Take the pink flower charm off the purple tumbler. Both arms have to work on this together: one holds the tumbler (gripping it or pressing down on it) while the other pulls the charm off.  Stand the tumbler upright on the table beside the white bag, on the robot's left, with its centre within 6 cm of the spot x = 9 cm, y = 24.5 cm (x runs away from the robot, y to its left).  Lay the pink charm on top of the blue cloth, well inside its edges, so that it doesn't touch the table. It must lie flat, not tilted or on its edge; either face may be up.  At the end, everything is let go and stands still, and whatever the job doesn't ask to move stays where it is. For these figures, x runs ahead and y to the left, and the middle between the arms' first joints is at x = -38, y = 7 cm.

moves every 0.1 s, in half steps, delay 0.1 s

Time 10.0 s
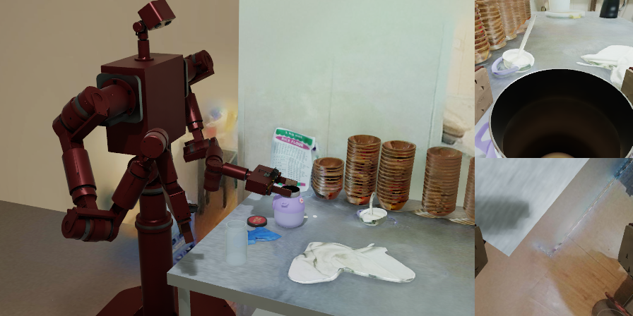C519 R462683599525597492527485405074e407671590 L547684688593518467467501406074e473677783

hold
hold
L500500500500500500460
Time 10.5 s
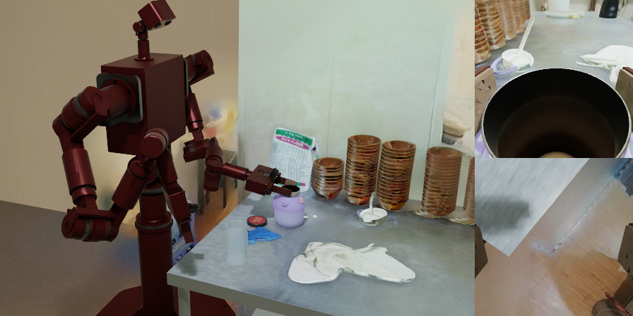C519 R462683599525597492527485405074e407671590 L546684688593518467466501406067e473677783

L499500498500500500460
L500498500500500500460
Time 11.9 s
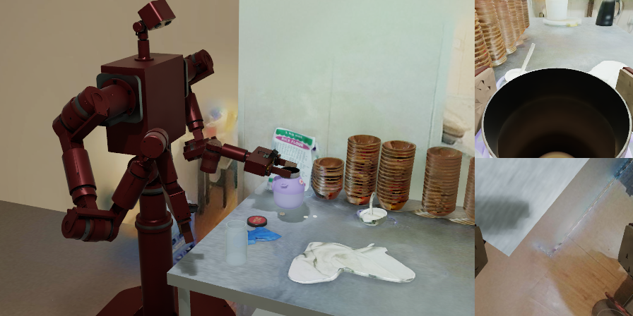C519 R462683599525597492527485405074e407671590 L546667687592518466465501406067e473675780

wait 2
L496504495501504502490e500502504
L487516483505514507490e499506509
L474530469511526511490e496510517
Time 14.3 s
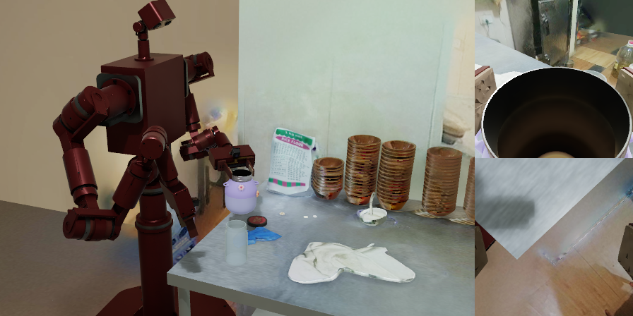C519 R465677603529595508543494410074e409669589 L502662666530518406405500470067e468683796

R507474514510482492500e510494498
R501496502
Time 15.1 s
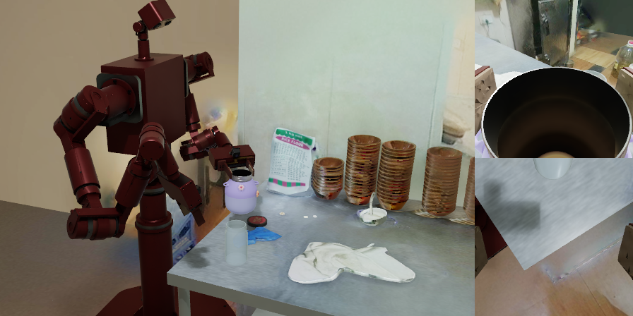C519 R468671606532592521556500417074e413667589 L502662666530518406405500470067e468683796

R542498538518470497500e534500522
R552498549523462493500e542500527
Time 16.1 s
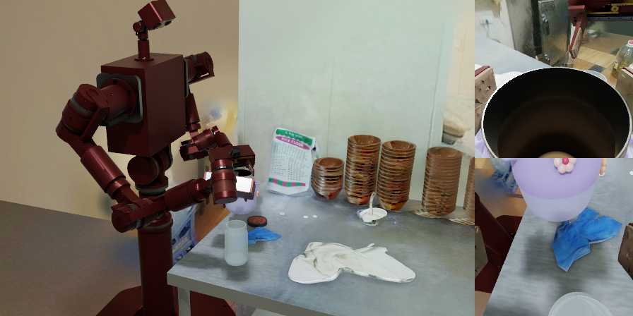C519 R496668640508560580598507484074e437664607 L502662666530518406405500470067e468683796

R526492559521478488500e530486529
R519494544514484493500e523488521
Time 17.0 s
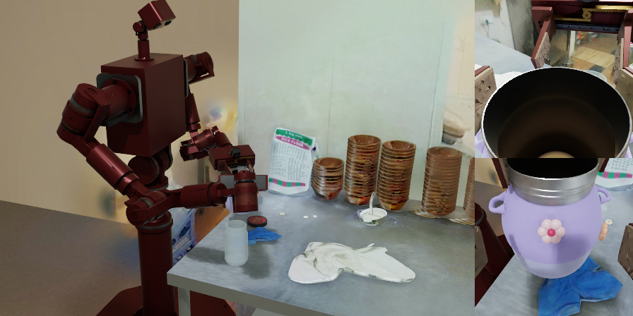C519 R502666652499547588600500501074e443661613 L502662666530518406405500470067e468683796

R501504508500498500477
R499504509500498500493
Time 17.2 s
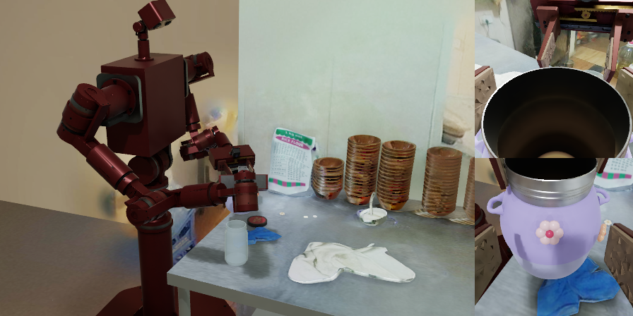C519 R502667653499547588600500501055e443661613 L502662666530518406405500470067e468683796

R498502507
R498502507500498500500
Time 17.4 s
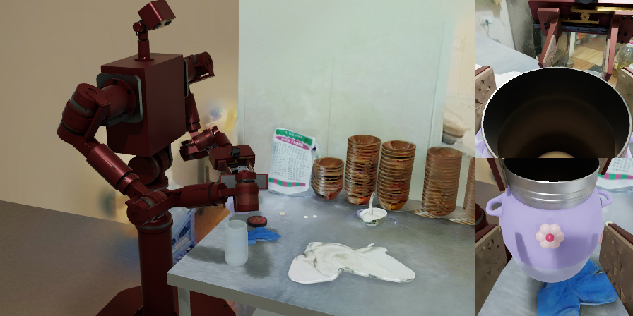C519 R502667654498547588600500502051e443662614 L502662666530518406405500470067e468683796

R498502507
R500502504
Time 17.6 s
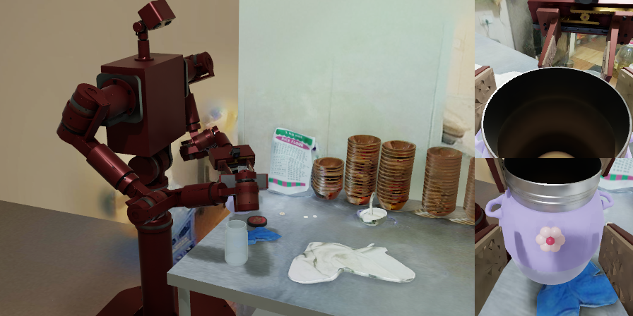C519 R502667654498547588600499503051e443662614 L502662666530518406405500470067e468683796

R499502503498498501478
R500502504498498501478
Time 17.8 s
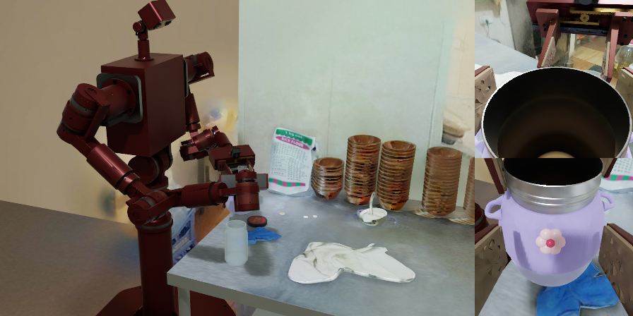C519 R502667655497547588600500503043e443662614 L502662666530518406405500470067e468683796

R500504504500500500493
R500502504
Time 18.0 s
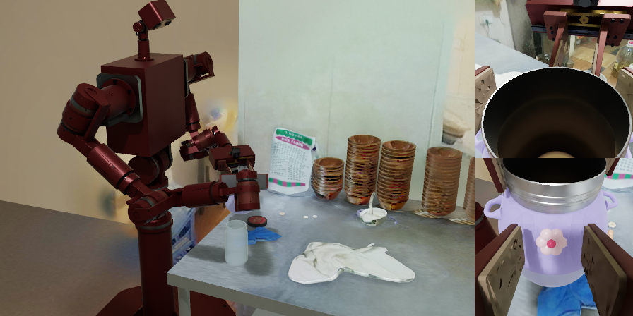C519 R502667655497547588600500504030e443662615 L502662666530518406405500470067e468683796

R500502504
R500502504
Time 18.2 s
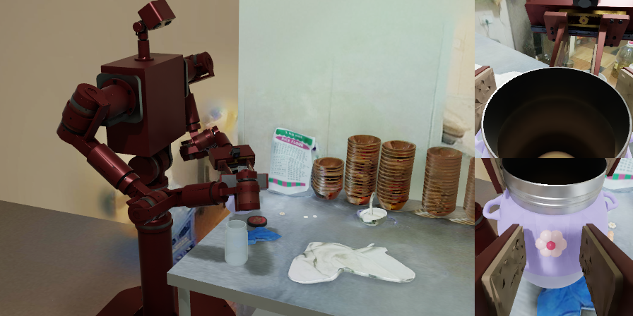C519 R502667656497547588600500504029e443662615 L502662666530518406405500470067e468683796

R500502504
R500502504
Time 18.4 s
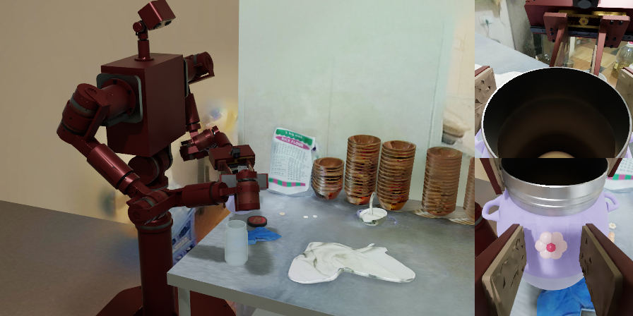C519 R502668656497547588600499504029e443662615 L502662666530518406405500470067e468683796

R500502504
R500502504
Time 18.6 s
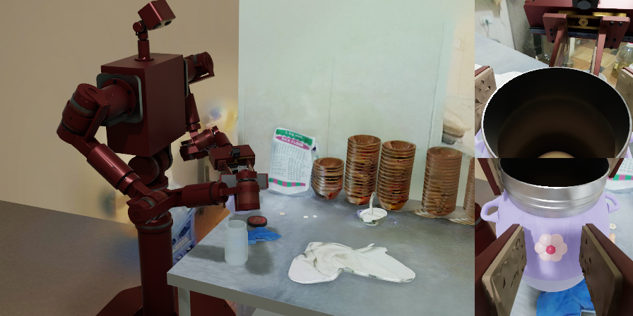C519 R502668657497547588600499504028e443662615 L502662666530518406405500470067e468683796

R499502503
hold
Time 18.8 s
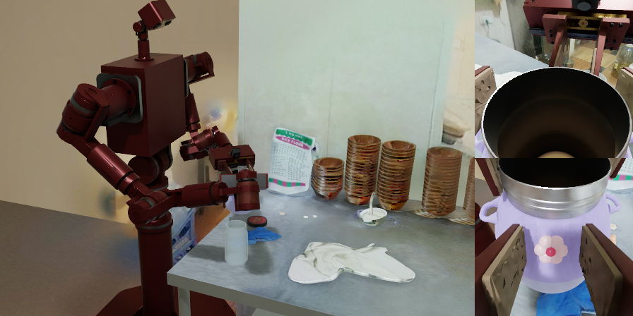C519 R502668657497547588600499504028e443662616 L502662666530518406405500470067e468683796

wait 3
R501504502
R500506504
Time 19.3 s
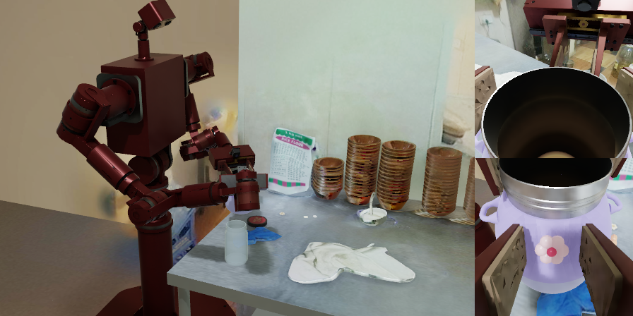C519 R502668657497547588600499504028e443663616 L502662666530518406405500470067e468683796

R499504503500500500471
R498502501500500500471
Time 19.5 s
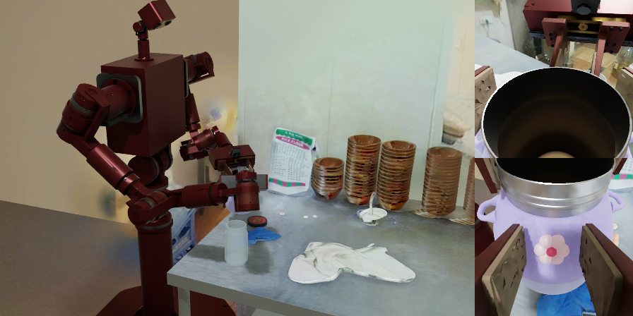C519 R501669658497547588600500504022e443663616 L502662666530518406405500470067e468683796

R498500501500500500486
R500500500500500500486
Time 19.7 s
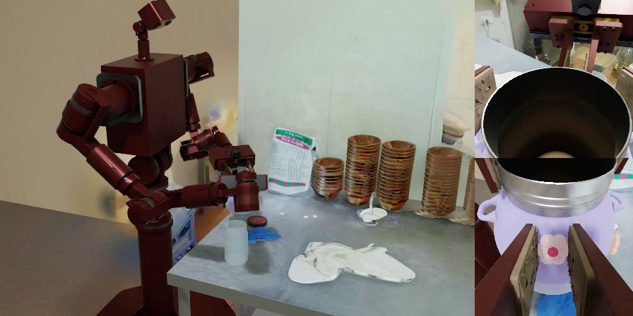C519 R501669658497547588600500504015e442663616 L502662666530518406405500470067e468683796

R501500502500500500486
R500498496
R502496493
R502496493
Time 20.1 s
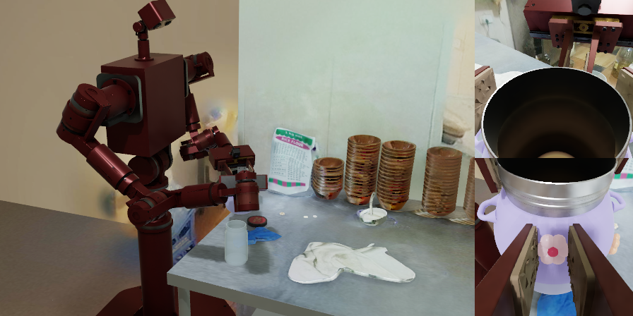C519 R501669658497547588600500504015e443663616 L502662666530518406405500470067e468683796

R500496494
R499496496
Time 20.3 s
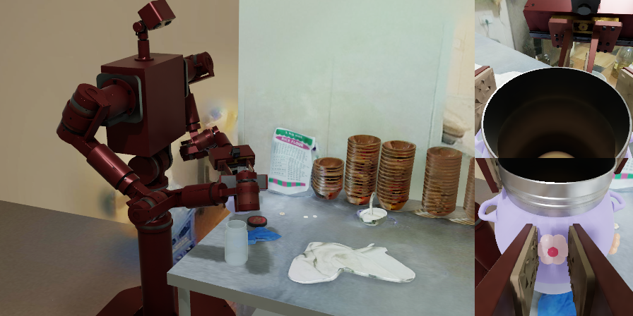C519 R501669657497547588600500504015e443663616 L502662666530518406405500470067e468683796

R500498496
R500498496
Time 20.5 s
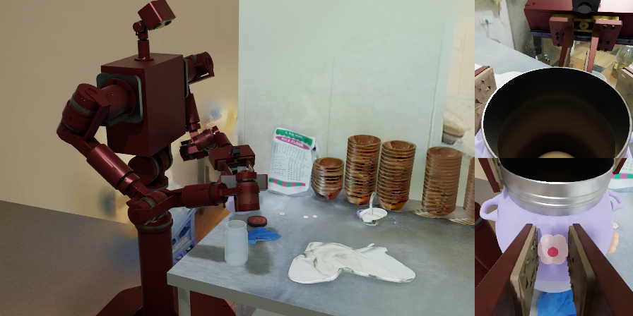C519 R501669657497547588600500504015e443663616 L502662666530518406405500470067e468683796

R500496496
R500498496
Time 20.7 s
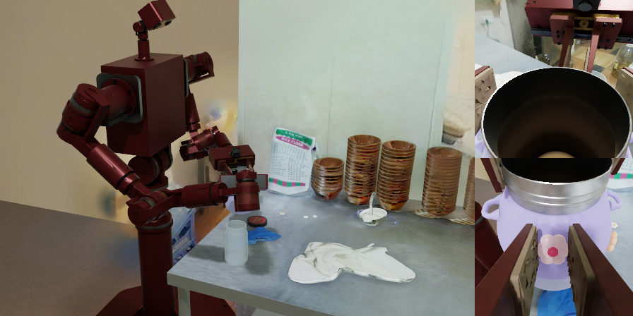C519 R501668656497547588600500504015e443662615 L502662666530518406405500470067e468683796

R500498496
R500498496
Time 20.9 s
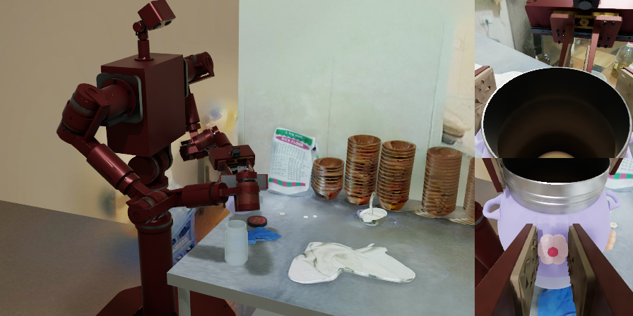C519 R501668656497547588600500504015e443662615 L502662666530518406405500470067e468683796

R500498496
R499498496
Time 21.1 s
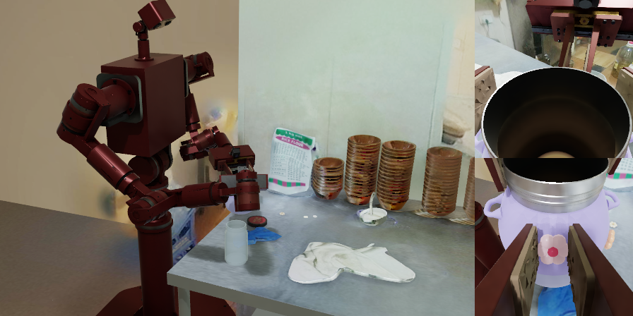C519 R501668655497547588600500504015e443662615 L502662666530518406405500470067e468683796

R499498496
R500498496
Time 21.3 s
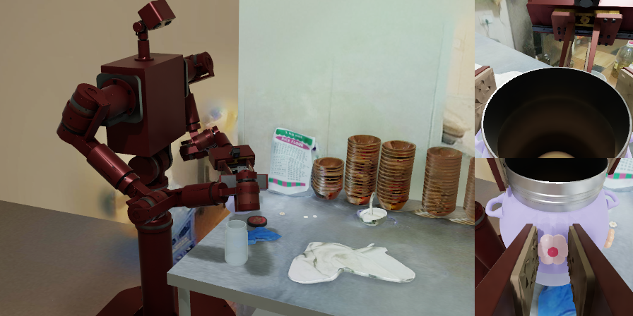C519 R501668655497547588600500504015e443662614 L502662666530518406405500470067e468683796

R501496497
R500498496
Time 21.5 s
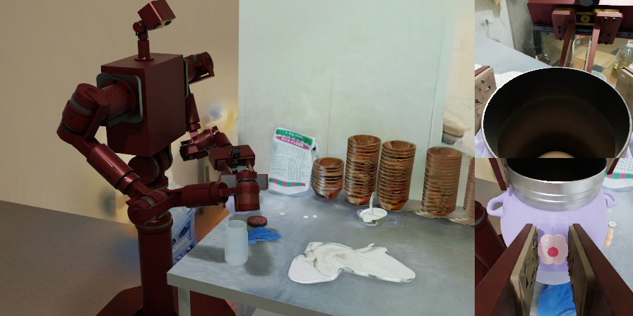C519 R501667655497547588600500504015e443662614 L502662666530518406405500470067e468683796

hold
hold
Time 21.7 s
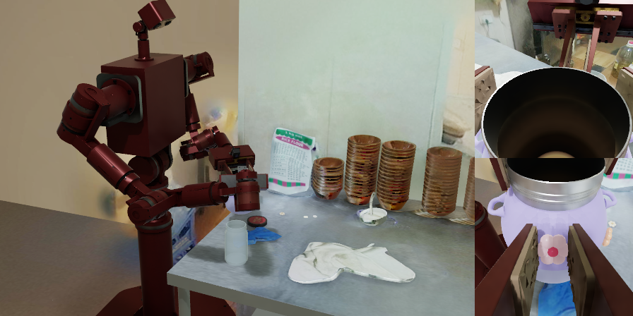C519 R501667654497547588600500504015e443661614 L502662666530518406405500470067e468683796

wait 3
L511502507500496500490e494502502
L535508525499486503490e485506510
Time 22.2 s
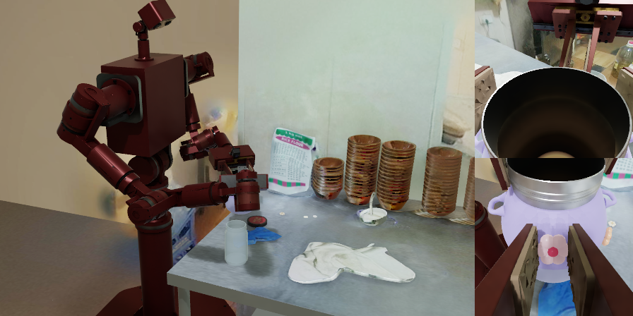C519 R501667654497547588600500504015e443661614 L503662666530518406405500469067e468683797

L563516549500476504490e476510522
L586524575500466504490e465512532
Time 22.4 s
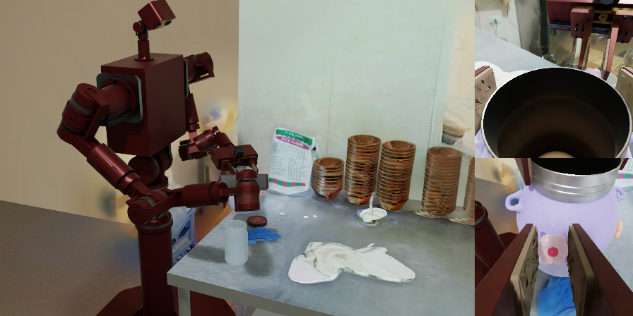C519 R501667654497547588600500504015e443661614 L508663670536518409407499463067e466684798

L599532600500458504490e455514540
L600538619501456502490e448514545
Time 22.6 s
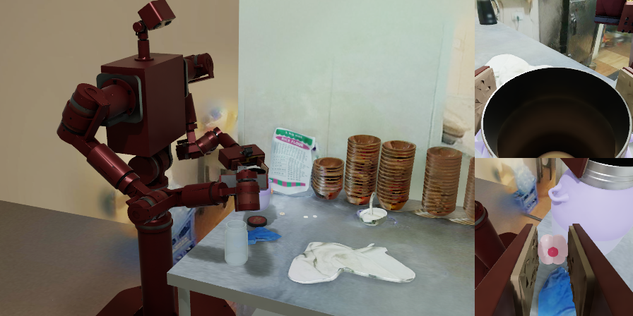C519 R501667654497547588600500504015e443661614 L518665679549518415413497450067e462685802

L594540631501454502490e445510548
L580538634502456499490e447508546
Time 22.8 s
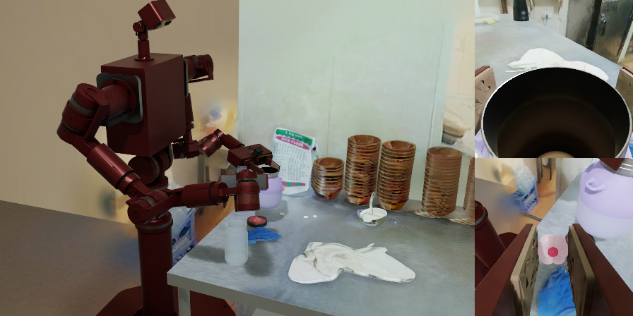C519 R501667654497547588600500504015e443661614 L529669692563519424424496436067e456687806

L566532631503460497490e450504542
L548526617505466496490e456502536
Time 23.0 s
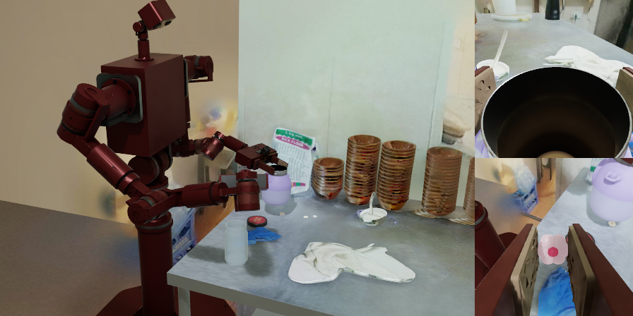C519 R501667654497547588600500504015e443661614 L538672707574518436435497424067e451687811

L530520587505476496490e467500527
L517512551502486499490e480500516
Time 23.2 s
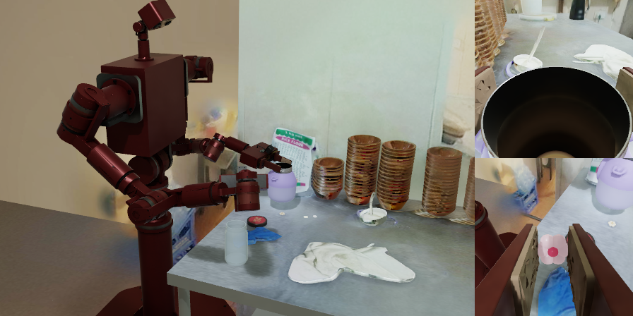C519 R501667654497547588600500504014e443661614 L542674717581518444443499418067e447687814

L505504519e493500505
hold
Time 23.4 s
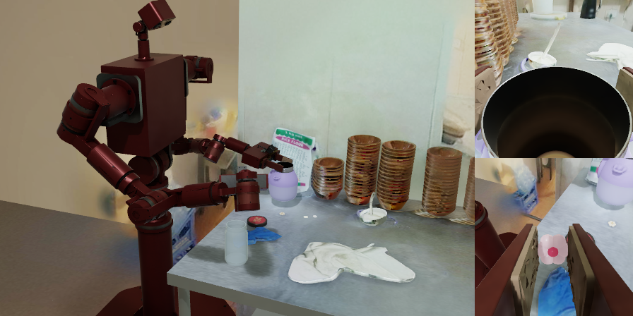C519 R501667654497547588600500504014e443661614 L544676723584518449448500415067e445687816

hold
hold
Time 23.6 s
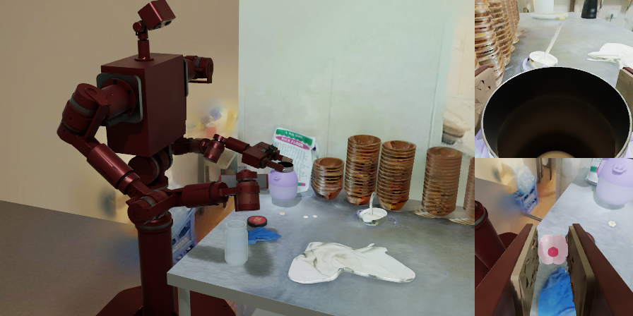C519 R501667654497547588600500504014e443661614 L544676723584518449448500414067e445687816

hold
R500508504497500503490e501500504
R503530518486500509490e505502513
R504558533470500516490e509502524
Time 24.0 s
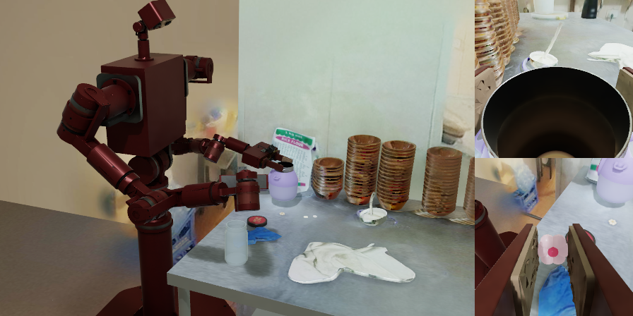C519 R501669654496549587600502504015e444661614 L544676723584518449448500414067e445687816

R505582541456502519490e511504534
R504596539447504518490e512504543
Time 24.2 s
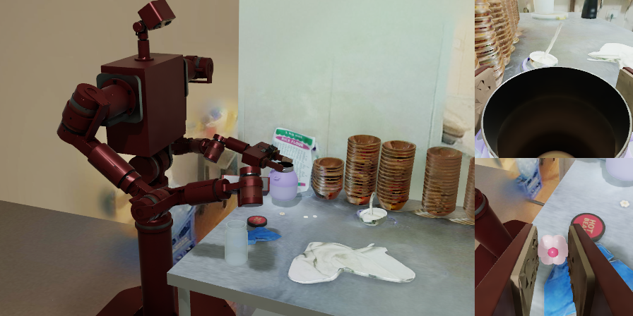C519 R502674657493557582600507503015e444661616 L544676723584518449448500414067e445687816

R504598533439504514490e512504549
R508592522435506509490e513502551
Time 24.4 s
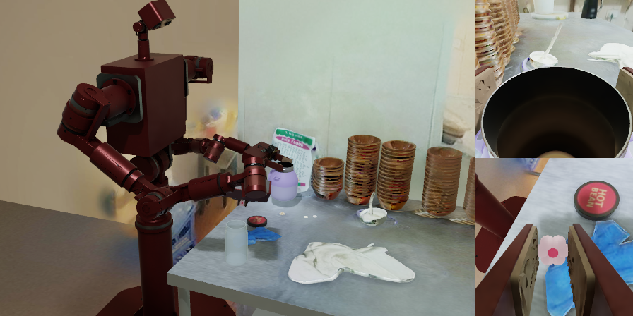C519 R502687662489575565599516498015e446662622 L544676723584518449448500414067e445687816

R514578510434508501490e511500552
R517562500436506494490e507500548
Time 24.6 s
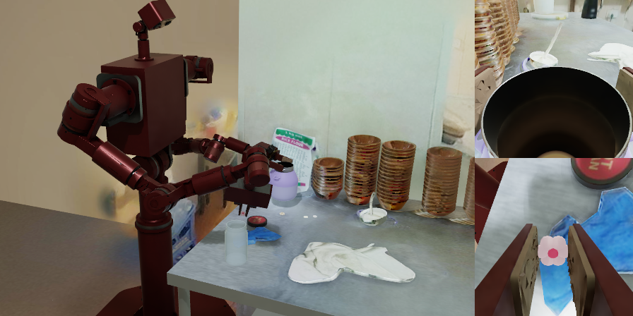C519 R503697664488589544598518490015e447662627 L544676723584518449448500414067e445687816

R522542496443506489490e508500544
R521526494452506486490e505500537
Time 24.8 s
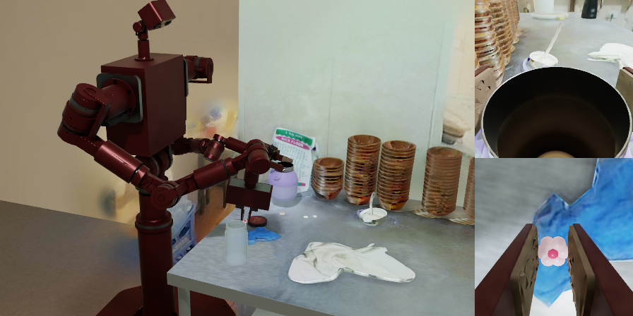C519 R505703664492597522598512484015e448662632 L544676723584518449448500414067e445687816

R519512495465504487490e502500527
R514504497480502492490e502498516
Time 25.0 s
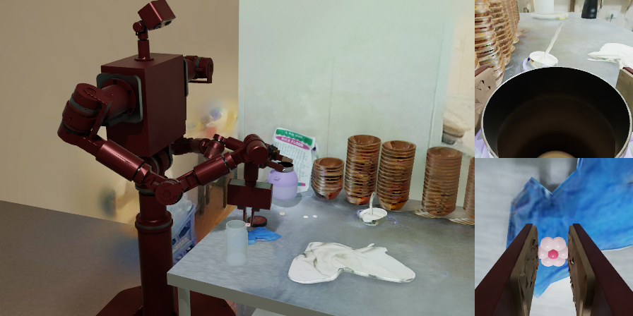C519 R508706663497600506598504481015e449662636 L544676723584518449448500414067e445687816

R506500498494502496490e500500506
hold
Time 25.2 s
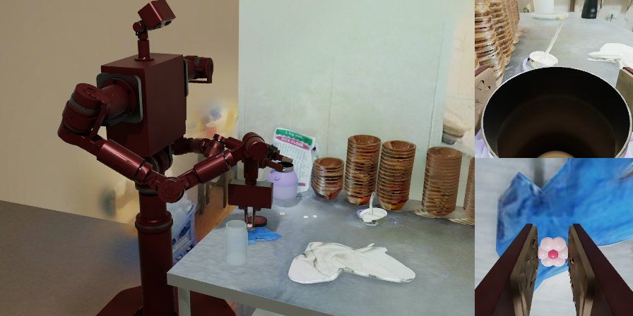C519 R509706663499600500598501480015e449662637 L544676723584518449448500414067e445687816

hold
hold
